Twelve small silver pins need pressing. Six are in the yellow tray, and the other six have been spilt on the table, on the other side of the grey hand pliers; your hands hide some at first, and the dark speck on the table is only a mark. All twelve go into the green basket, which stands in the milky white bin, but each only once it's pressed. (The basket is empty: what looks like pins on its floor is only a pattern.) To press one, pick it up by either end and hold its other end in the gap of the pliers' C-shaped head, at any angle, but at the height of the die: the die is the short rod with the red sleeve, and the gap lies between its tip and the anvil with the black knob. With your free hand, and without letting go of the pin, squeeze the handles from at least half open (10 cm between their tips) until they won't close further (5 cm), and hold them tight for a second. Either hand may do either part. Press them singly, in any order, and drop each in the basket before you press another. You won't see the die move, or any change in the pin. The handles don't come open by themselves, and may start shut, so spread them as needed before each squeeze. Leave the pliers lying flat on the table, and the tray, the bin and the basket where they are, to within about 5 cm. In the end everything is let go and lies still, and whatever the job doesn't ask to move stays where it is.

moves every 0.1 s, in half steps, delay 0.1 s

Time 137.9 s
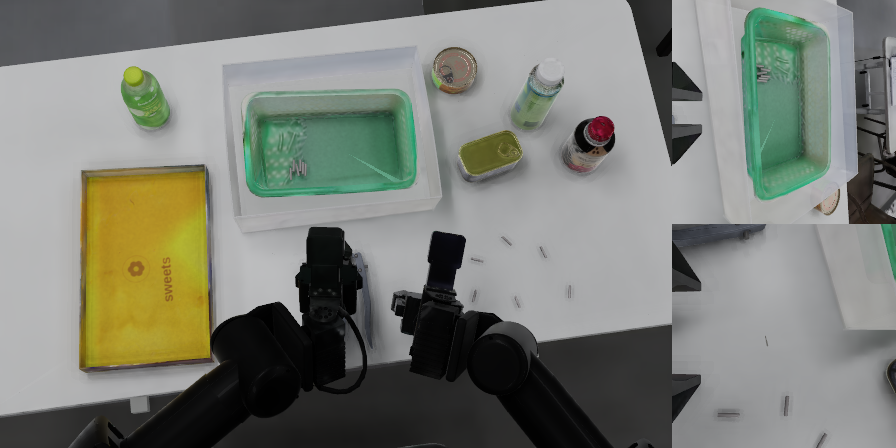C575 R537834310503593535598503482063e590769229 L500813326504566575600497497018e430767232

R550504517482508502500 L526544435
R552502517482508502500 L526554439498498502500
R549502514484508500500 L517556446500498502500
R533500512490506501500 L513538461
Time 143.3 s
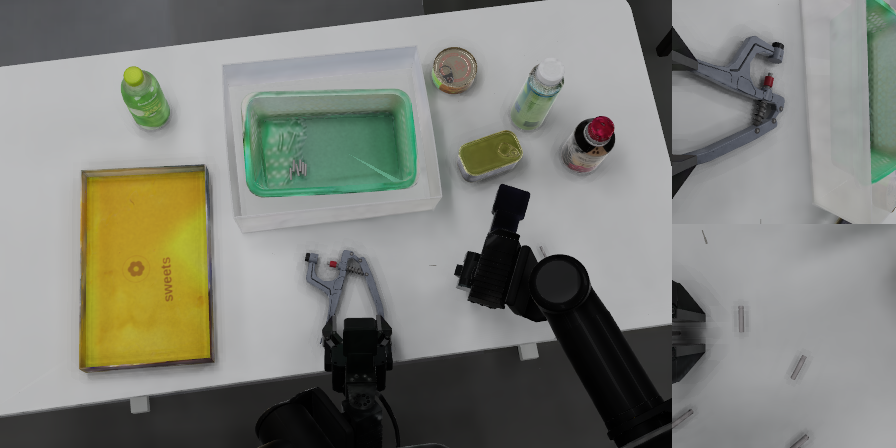C575 R558842318503599510595500470017e595762246 L508838304499564577600500502063e438772222

L500488500
L500494500
hold
hold
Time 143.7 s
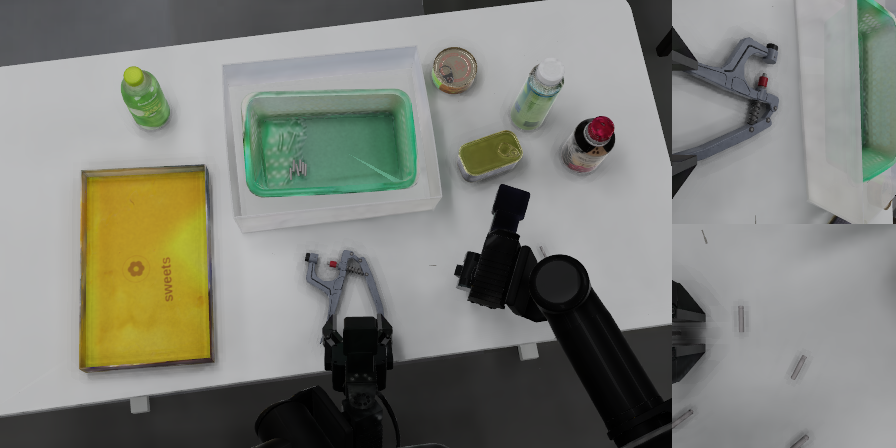C575 R558842318503599510595500470017e595762246 L508836304499564577600500502063e438771222

hold
R500502500 L500500500500500500540
L500500500500500500540
L500506516500504500531
R500502502 L500512528500506500513
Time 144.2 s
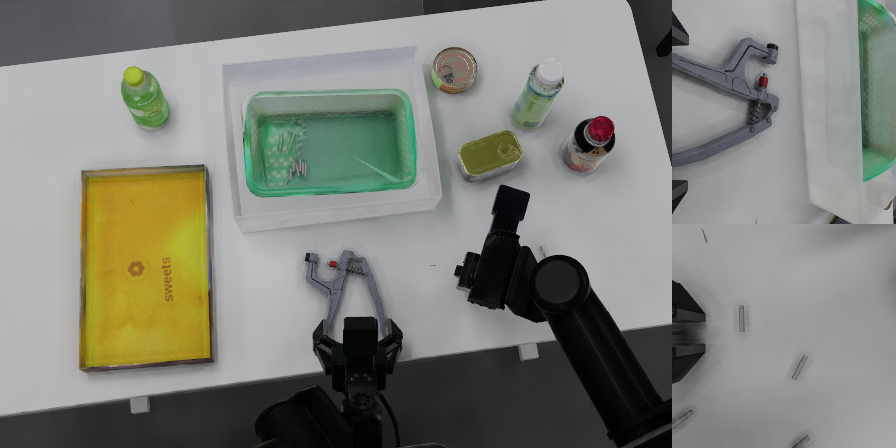C575 R558843318503599510595500470017e595762246 L509837304499564577600500501097e438771222

L499508526
L503506521
L506508519500504500500
L503506521
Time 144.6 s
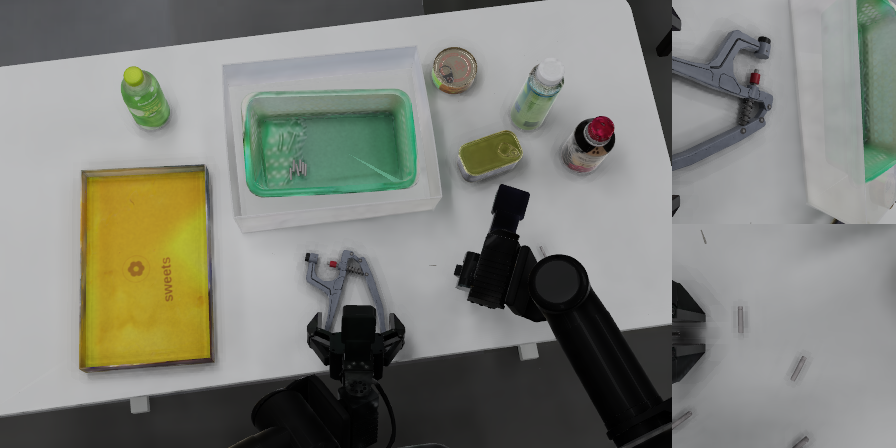C575 R558843319503599510595500470017e594762246 L508839308501564577600500498105e438771225

L502504518
L504504517500502498500
L504506515e502494518
L502504514500502500500e501494520
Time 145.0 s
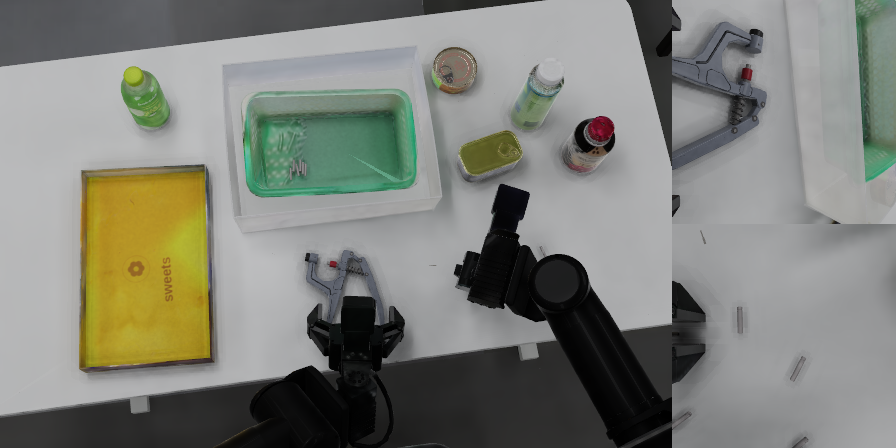C575 R558843319503599510595500470017e594762246 L508840312502564577600500497105e439771227

L504502515
L503500508
L504500501
L504500499
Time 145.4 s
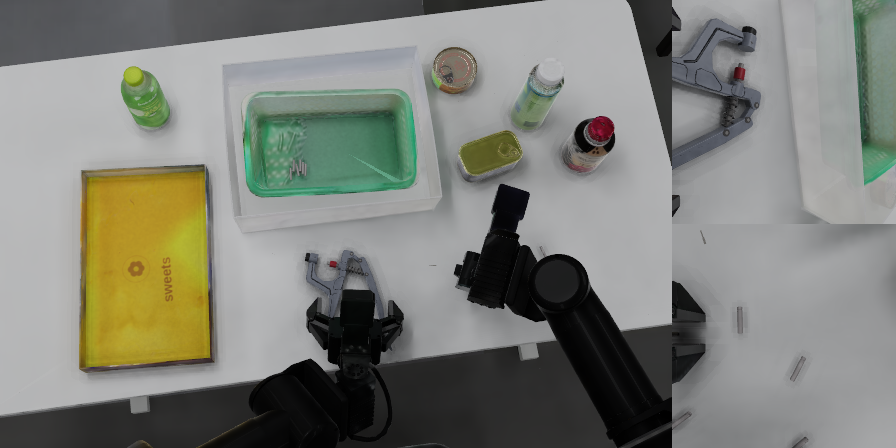C575 R558843319503599510595500470017e594762246 L508841314502564577600501496105e439770229

L504500499
L504500499
L504500499
hold
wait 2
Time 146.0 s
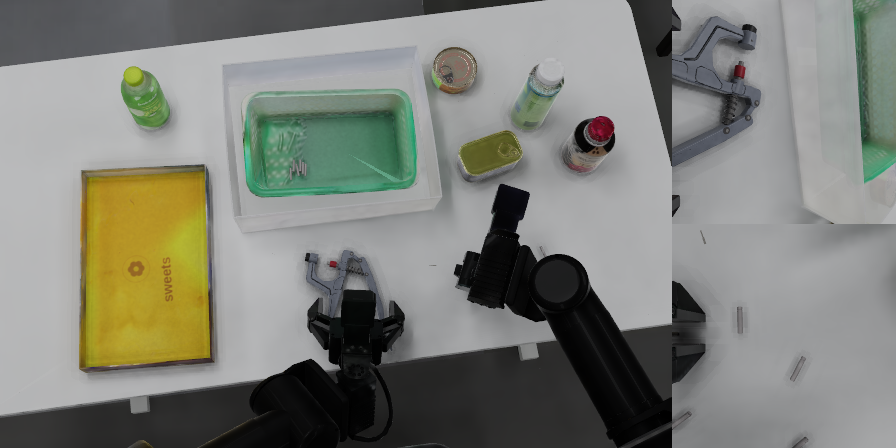C575 R558843319503599510595500470017e594762246 L508840314503564577600500496105e439770229

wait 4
R500504498
R500506498
R502506498
R502506496
R503506494
R503506494
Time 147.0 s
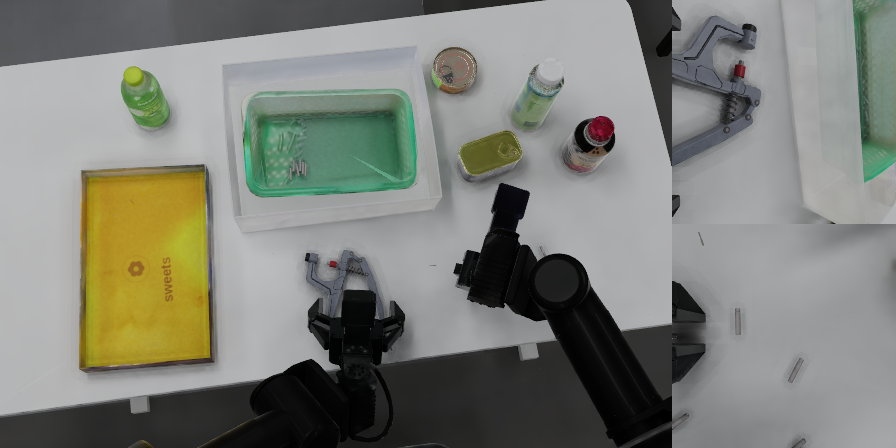C575 R557843319503599510595501470017e594762246 L508840314503564577600500496105e439770229

R503506494
R503506494
R503506494
R503506494
R503506494
R503506494
R503506494
R503506494
R503506494
R503502494500502500494
R503500494500502500494
R503500494498500500492
R504500497498500498493
R498478498502496502494
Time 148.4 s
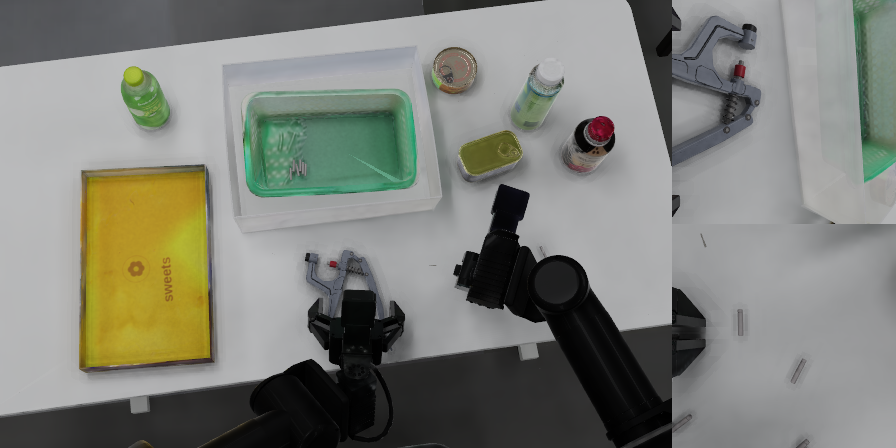C575 R557843319502599510595501469007e595762245 L508840314503564577600500496105e439770229

R490454497507492505495
R474450499515484512500
R462458497520476517500
R459468493520474517500
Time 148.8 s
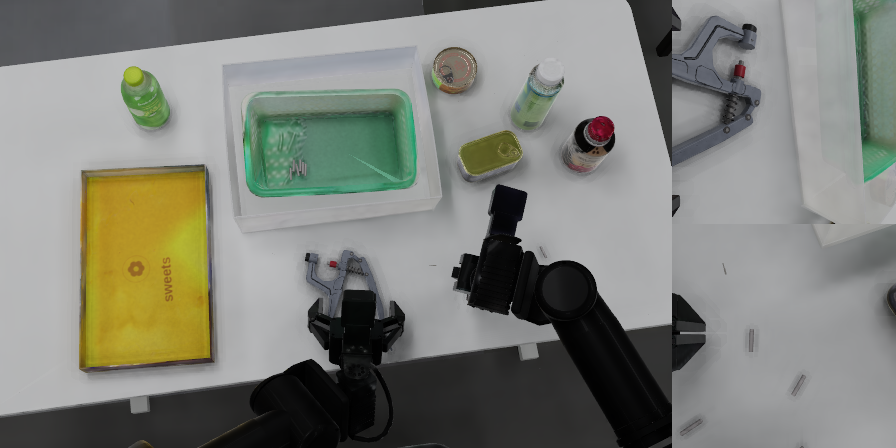C575 R553836318495598517597508478003e598762242 L508840314503564577600500496105e439770229

R457472490520476517504
R453476490520476517500
R451478488518474516500
R449480487518474516500
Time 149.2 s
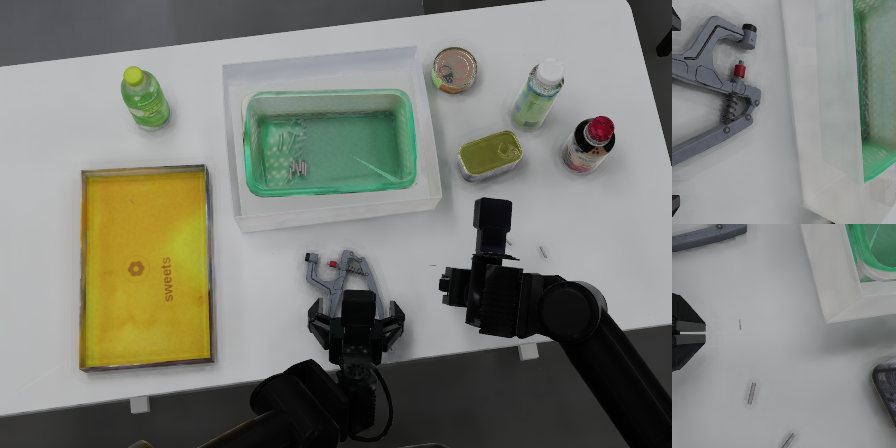C575 R543831317479593529597523498003e603761238 L508840314503564577600500496105e439770229

R451480490520474517500
R449482489520476517500
R449484489520476517500
R446490493518474516500
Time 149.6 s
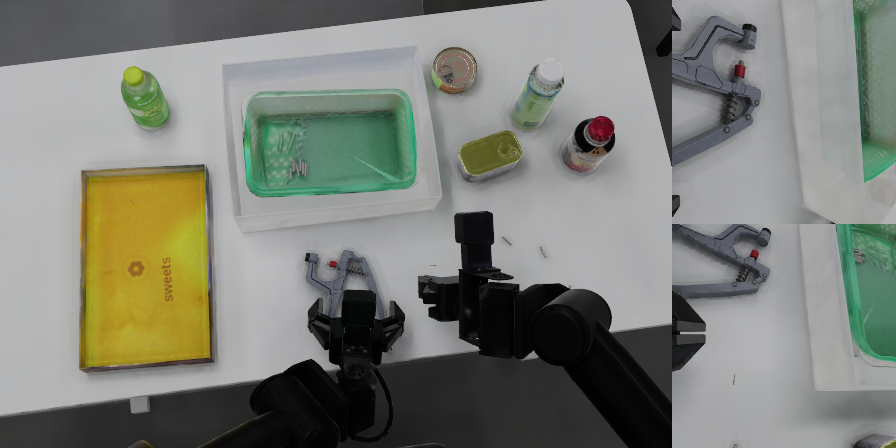C575 R533827316461585537592533520003e606760235 L508840314503564577600500496105e439770229

R446494495518474516500
R445498503520476517500
R449502508520476517500
R454508510518478516500
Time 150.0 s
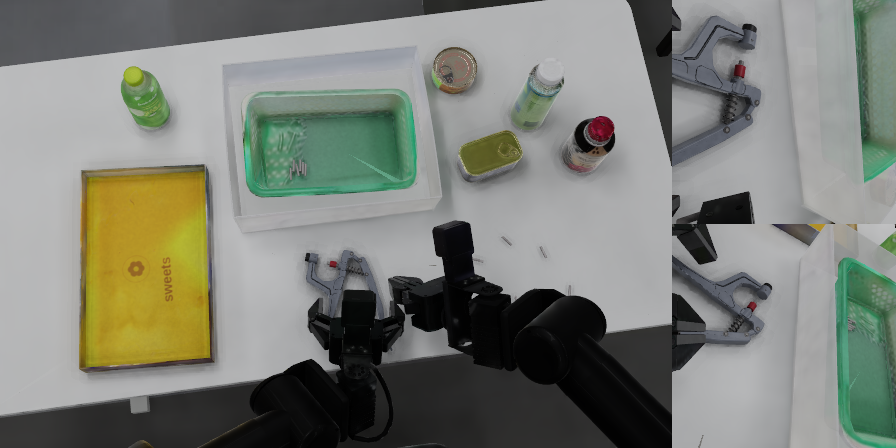C575 R521827315444573539582540541003e606760235 L508840314503564577600500496105e439770229

R460510511514482514500
R469510508511486509500
R476508511509488507500
R482506512507492505500
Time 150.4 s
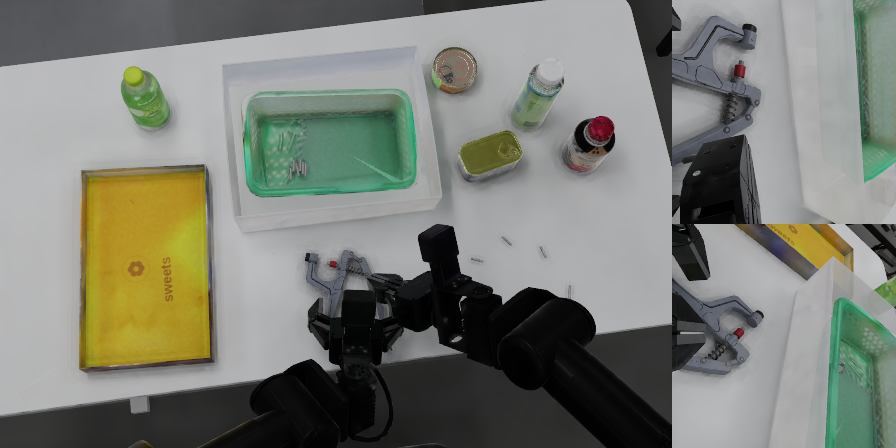C575 R514829317433564538572542556003e604761237 L508840314503564577600500496105e439770229

R484504512505494505500
R485502508505494505500
R487502508505496505500
R487504508503496504500
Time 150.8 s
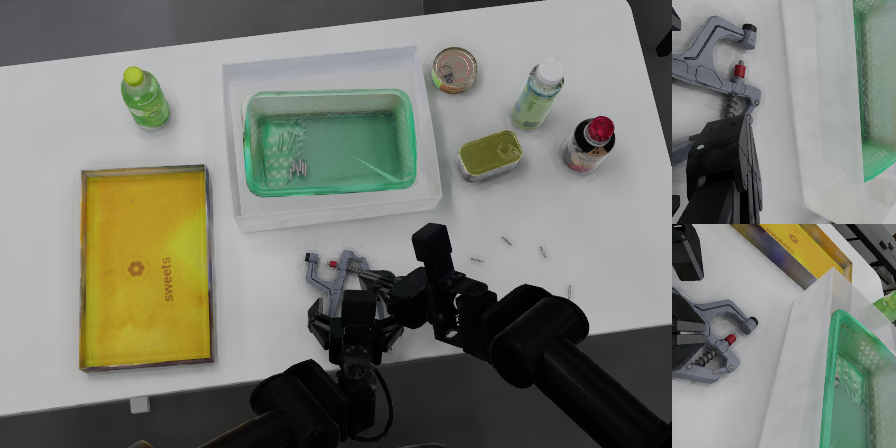C575 R511831318429560537567542561003e601762239 L508840314503564577600500496105e439770229

R487504508503496504500
R493500509
R497496506
R498494504
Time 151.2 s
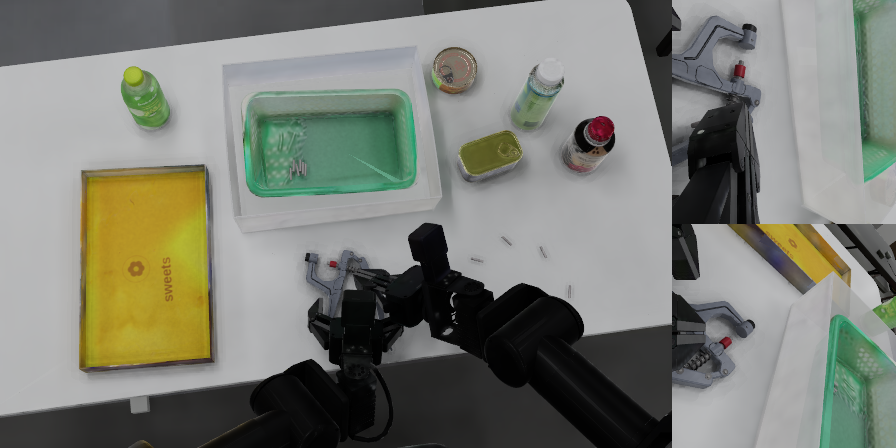C575 R509832319427558537565543563003e599762240 L508840314503564577600500496105e439770229

R498494504
R498494504
R498494504
R500496502
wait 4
R477500521
R457500539
R455498537
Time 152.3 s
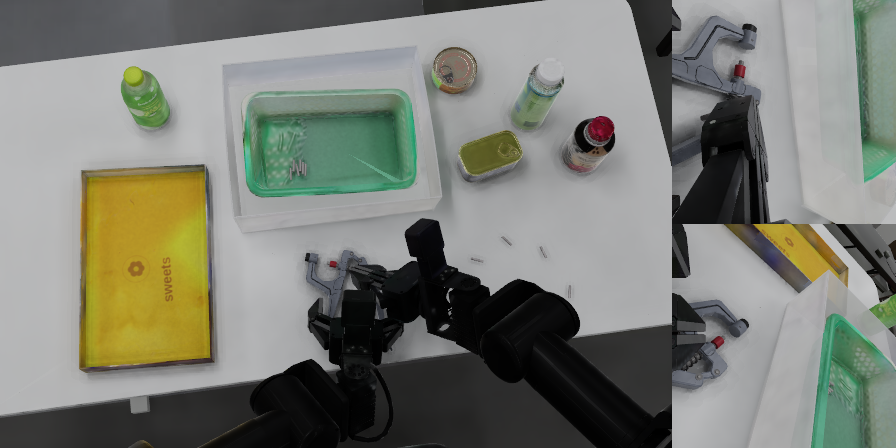C575 R506832322427557537565543563003e597763241 L508840314503564577600500496105e439770229

R464500530
R470504526
R471502522
R477502519
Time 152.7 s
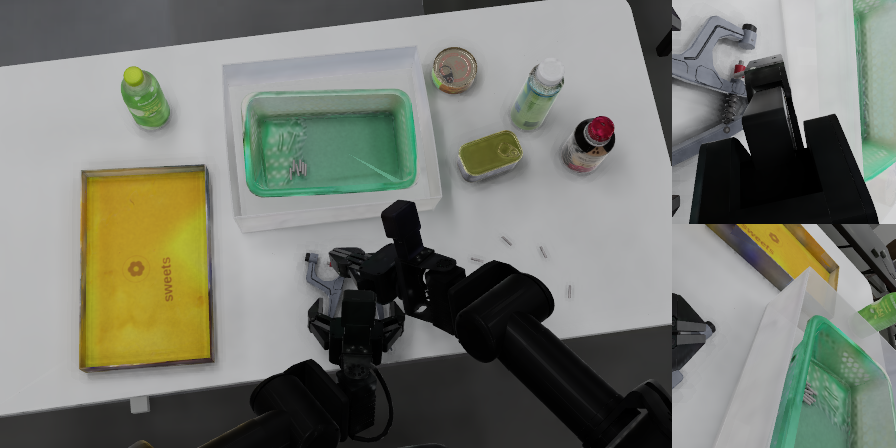C575 R499831328427557537565543563003e589764247 L508840314503564577600500496105e439770229

R482504514
R485502510
R487502508
R489502509
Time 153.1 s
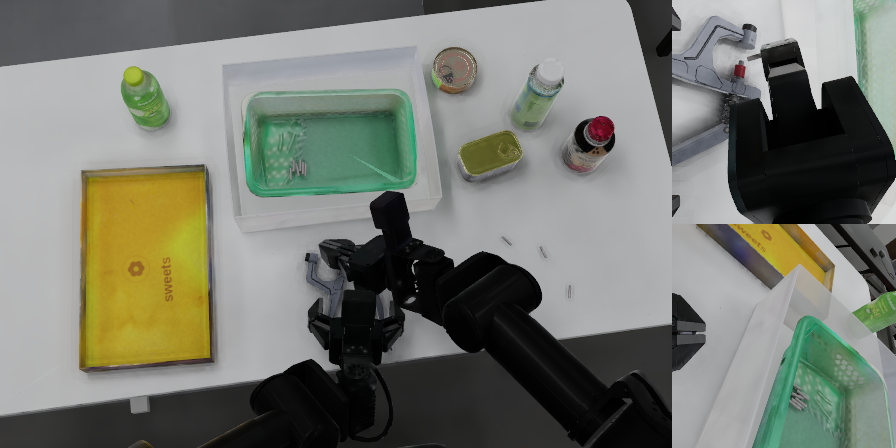C575 R495831331427557537565543563003e585764250 L508840314503564577600500496105e439770229

R489504509
R489504509
R491502505
R496502501
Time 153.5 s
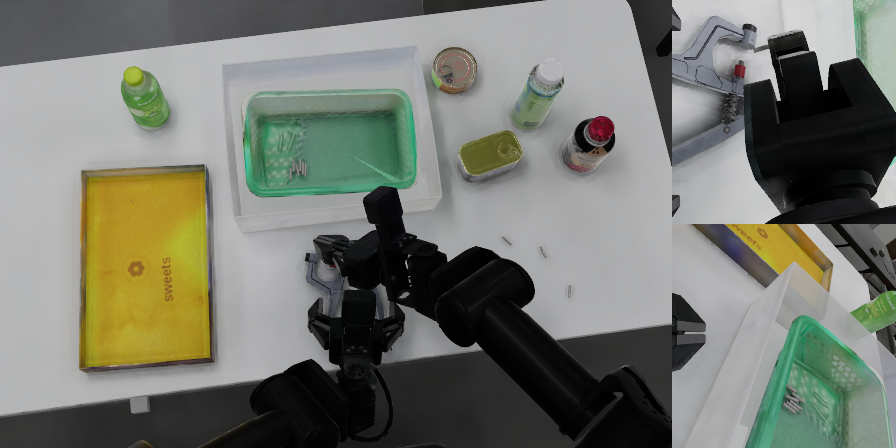C575 R493831333427557537565543563003e583763251 L508840314503564577600500496105e439770229

hold
hold
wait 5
R500508500 L500504498
R500514500 L500508498
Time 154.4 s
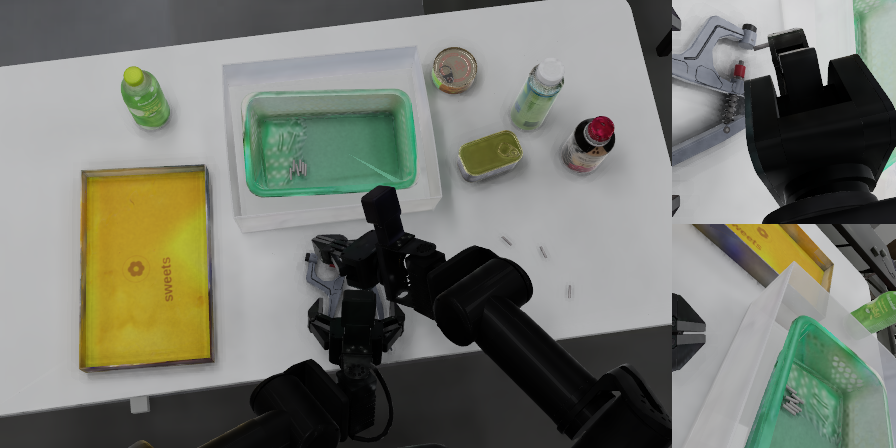C575 R493832333427557537565542563003e582763252 L508841314503564577600500496105e440770229

R500518498 L501510496
R500516498 L501510494
R502514500 L501510492
R502514500 L501510492
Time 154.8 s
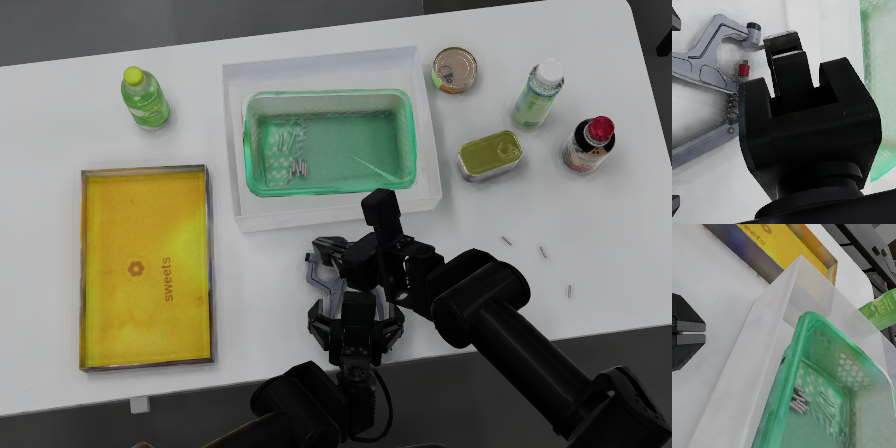C575 R493835333427557537565542563003e581764252 L508842313503564577600500496105e440770229

R500512500 L501508494
R500506498 L501504496
hold
hold
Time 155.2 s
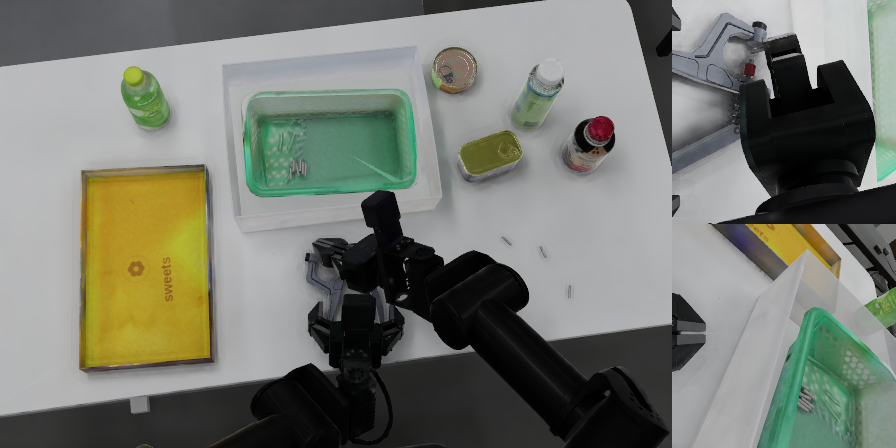C575 R493837333427557537565542563003e580764252 L508843313503564577600500496105e441770229

hold
L501498496500500500494
L501496494500500500494
L499496494500500500488
L497496494500500500488
L497496494500498500488
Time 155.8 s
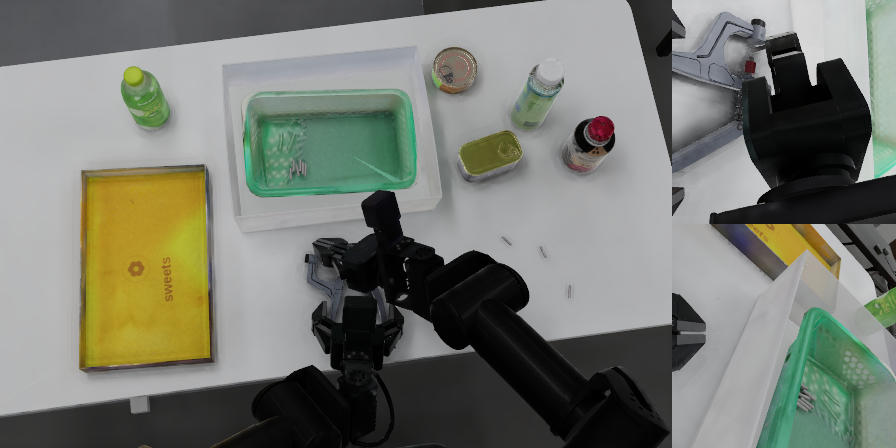C575 R493837333427557537565542563003e580764252 L509842312503564577600500496097e440770228

L495498493500498502488
L495498495500500502488
L497498496500500500488
L495498495498498500488
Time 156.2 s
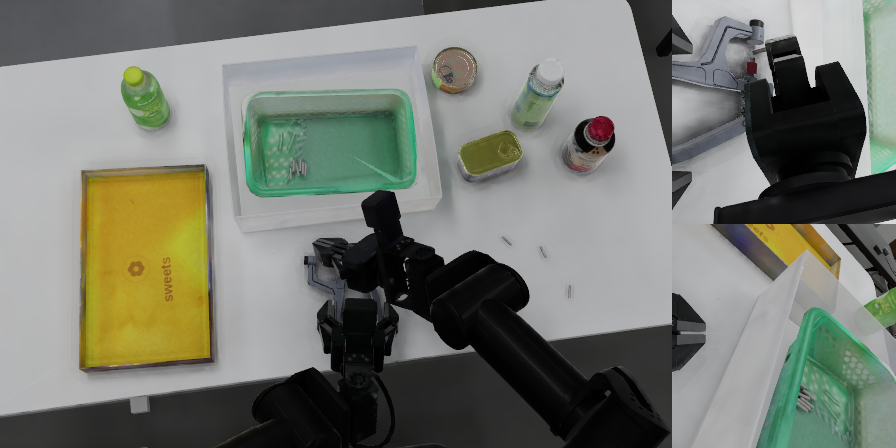C575 R493837333427557537565542563003e580764252 L509841311503564577600500497081e440770228

L495498495498498500488e493496507
L496498498500498502488e493496509
L496496501502500502488
L496494501500500500488
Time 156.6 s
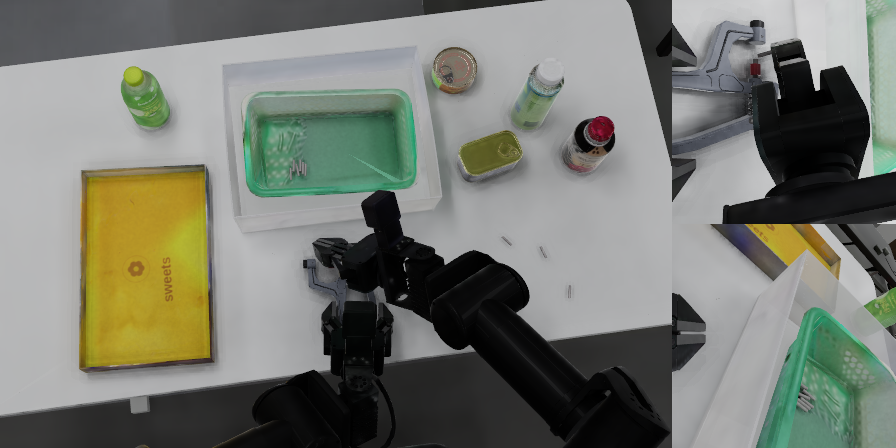C575 R493837333427557537565542563003e580764252 L509841310502564576600500498066e439770228

L496494501500498500488
L496496501502498500488
L498498502500498500488
L498498502500500500488
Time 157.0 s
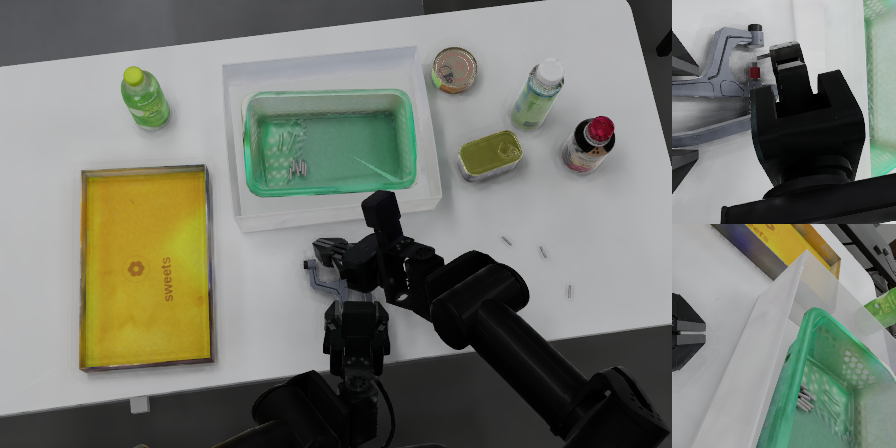C575 R493837333427557537565542563003e580764252 L508841309502564576600500498056e438770228

L498498502500500500494
L498498502500500500494
L498498502500500500494
L500498502500500500504
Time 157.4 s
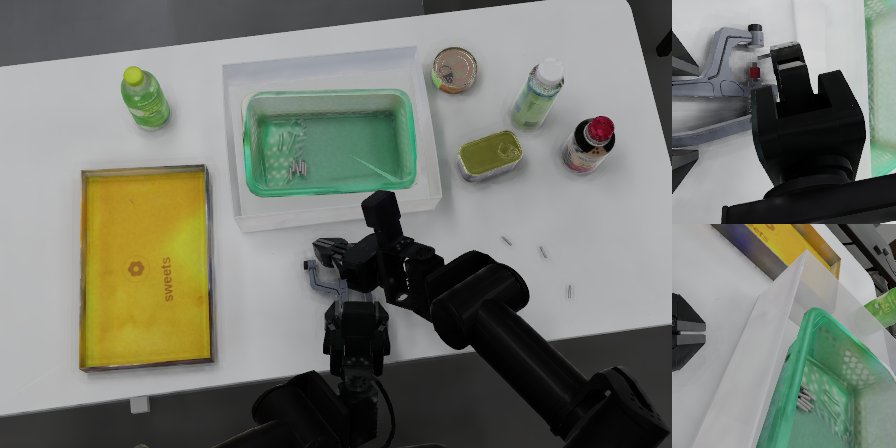C575 R493837333427557537565542563003e580764252 L508841309502565576600500498056e438770228

R496500499500498500490 L500498502502500500490
R492500497
R494500497
R496500499
hold
